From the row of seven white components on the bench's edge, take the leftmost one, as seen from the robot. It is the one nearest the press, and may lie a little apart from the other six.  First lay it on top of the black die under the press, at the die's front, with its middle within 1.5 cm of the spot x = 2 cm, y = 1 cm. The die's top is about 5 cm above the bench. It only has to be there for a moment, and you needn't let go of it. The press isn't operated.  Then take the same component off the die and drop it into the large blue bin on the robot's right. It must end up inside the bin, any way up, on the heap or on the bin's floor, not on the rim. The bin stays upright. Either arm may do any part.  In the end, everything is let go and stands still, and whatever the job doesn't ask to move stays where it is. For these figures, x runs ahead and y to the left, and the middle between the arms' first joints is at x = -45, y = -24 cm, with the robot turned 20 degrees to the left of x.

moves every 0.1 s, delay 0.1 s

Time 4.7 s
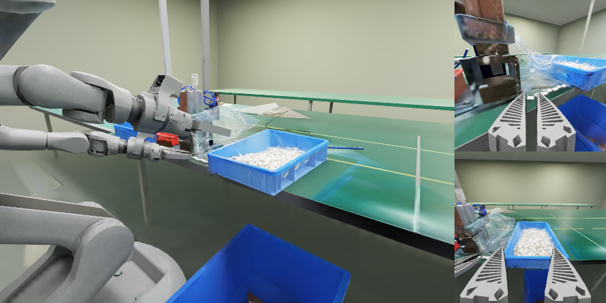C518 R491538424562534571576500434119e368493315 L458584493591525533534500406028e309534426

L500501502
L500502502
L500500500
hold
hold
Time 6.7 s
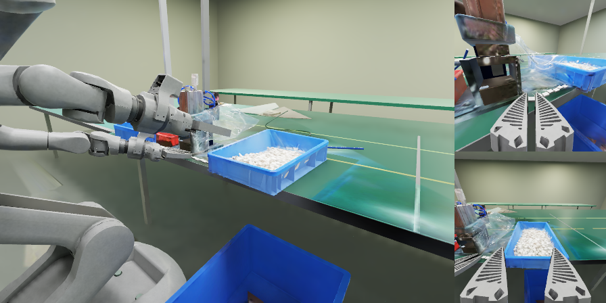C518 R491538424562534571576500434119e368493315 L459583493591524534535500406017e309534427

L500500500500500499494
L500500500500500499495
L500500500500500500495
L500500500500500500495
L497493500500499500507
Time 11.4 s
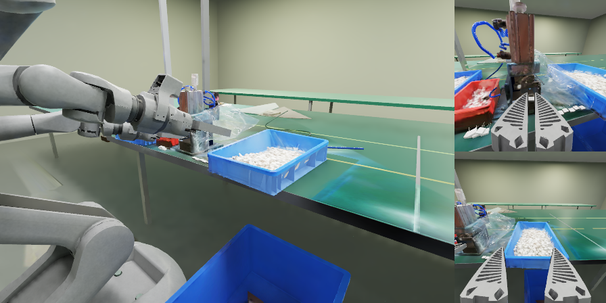C518 R491538424562534571576500434119e368493315 L450563498579529554556500417015e309531411

L520487472497511505500
L513490484499507503500
L515491487500506502500
L523491480499508503500
L527488477498509504500
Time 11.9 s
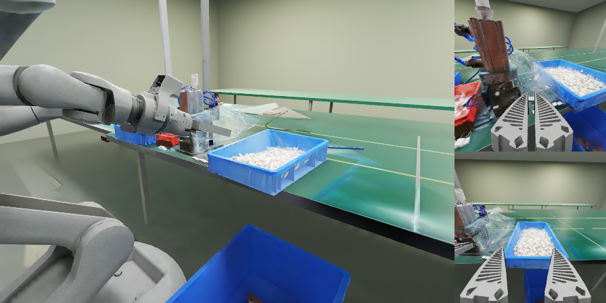C518 R491538424562534571576500434119e368493315 L459559487584537540543500410015e313533416

L517491488499506503500
L518492490500506502500
L525493482499507503500
L530491479499508504500
L519492490500505502500
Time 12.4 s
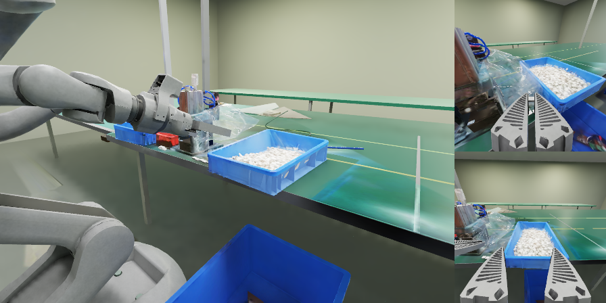C518 R491538424562534571576500434119e368493315 L470556477586543528532499405015e324538425

L519493491500505502500
L526496483499507503500
L531494481500508503500
L520495491500504502500
L520498491500504502500
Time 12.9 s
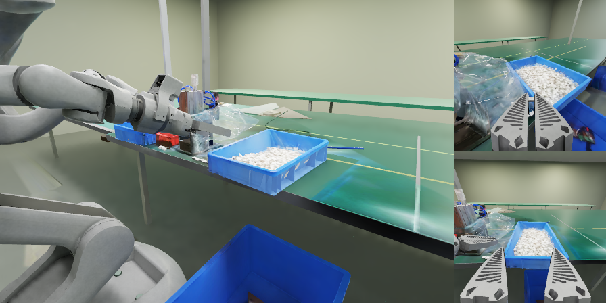C518 R491538424562534571576500434119e368493315 L481554470586547520523500403015e338541434

L527501484500506503500
L532501481500507503500
L521499490500504502500e524498505
L520503491500504502500e522497502
L527510486499505502500
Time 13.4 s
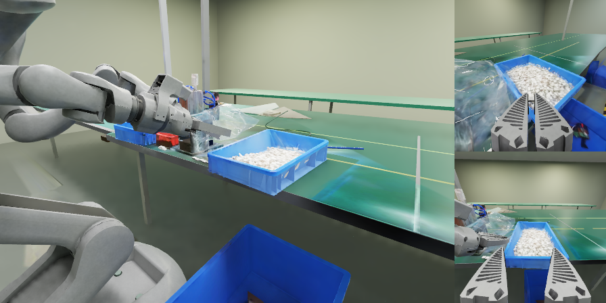C518 R491538424562534571576500434119e368493315 L494556463584552512514500401015e351539440

L531511485500506502500
L528512487500505502500
L523512490500504501500
L519511492500503500500
L513507496
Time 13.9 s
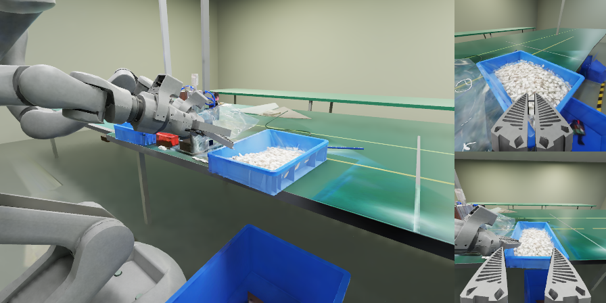C518 R491538424562534571576500434119e368493315 L504563458583555506507500400015e359538442

L510507498
L508507499500501500500
L507506499e504498506
L507504499
L505504501
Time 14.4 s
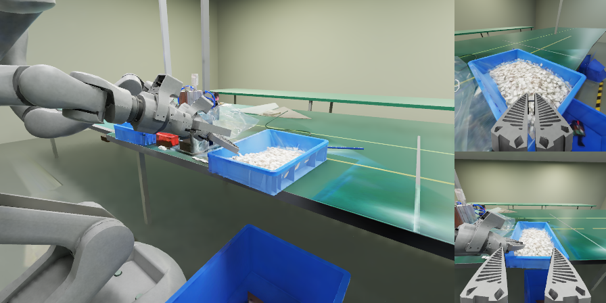C518 R491538424562534571576500434119e368493315 L508567457583555505506500400015e361537442

L504503500
L504503500500501500500
L505503500
L505503500
L503501499
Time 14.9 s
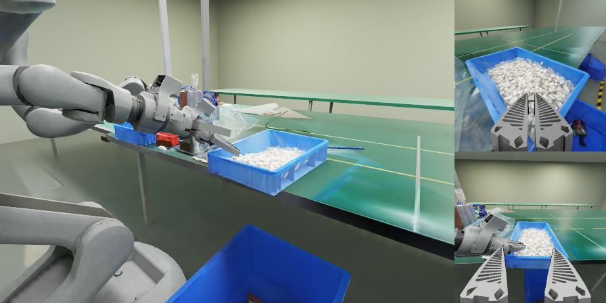C518 R491538424562534571576500434119e368493315 L509569457583556505506500400015e362537443

L502499500e500499506
L502499500e500499506
hold
hold
hold
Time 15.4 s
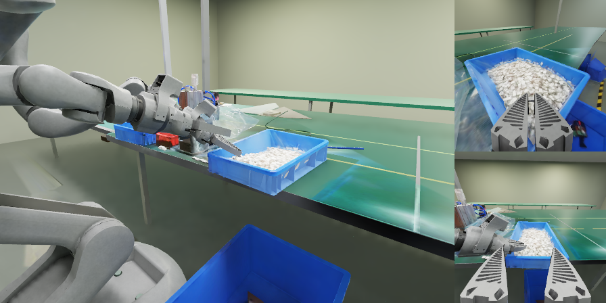C518 R491538424562534571576500434119e368493315 L510569457583555505506500400015e362537444

hold
L500500499500501500517
L500500499500501500517
L500500499500500500511
hold
hold
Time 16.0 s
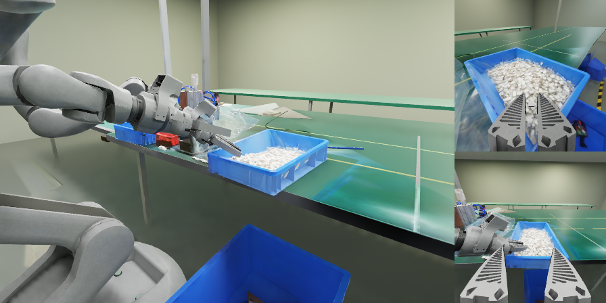C518 R491538424562534571576500434119e368493315 L510569457583555504505500400031e362537445

hold
hold
L496485500500500500518
L492470500500500500518
L489454501500500500510
L487447502
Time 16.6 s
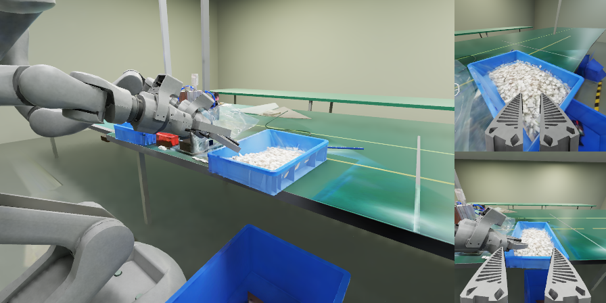C518 R491538424562534571576500434119e368493315 L507559456583556504505499400047e363536446

L492465503
L499486503
L500498501
hold
hold
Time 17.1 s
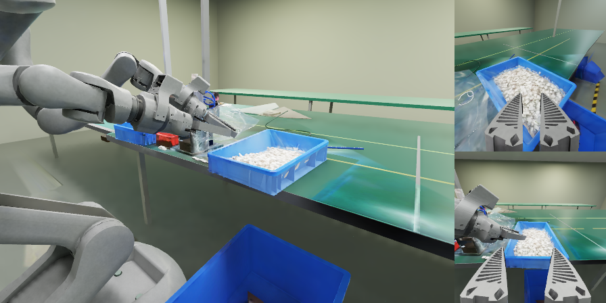C518 R491538424562534571576500434119e368493315 L505550457583556504505500400048e366535448

hold
hold
hold
hold
hold
hold
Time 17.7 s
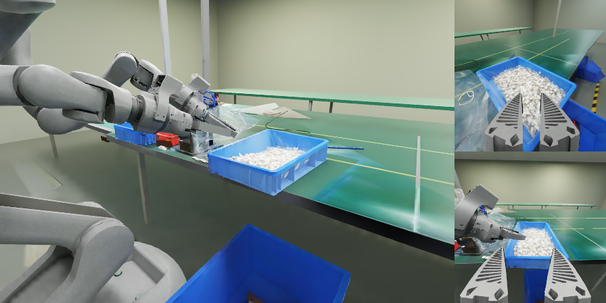C518 R491538424562534571576500434119e368493315 L505550457583556504505500400048e366535448

hold
hold
hold
hold
hold
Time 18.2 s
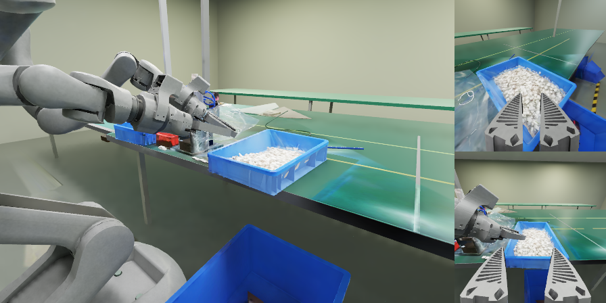C518 R491538424562534571576500434119e368493315 L505550457583556504505500400048e366535448

hold
hold
hold
hold
hold
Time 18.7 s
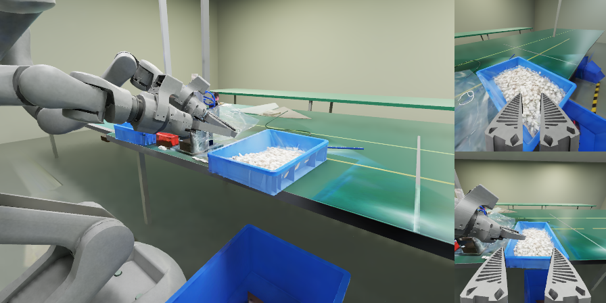C518 R491538424562534571576500434119e368493315 L505550457583556504505500400048e366535448

done
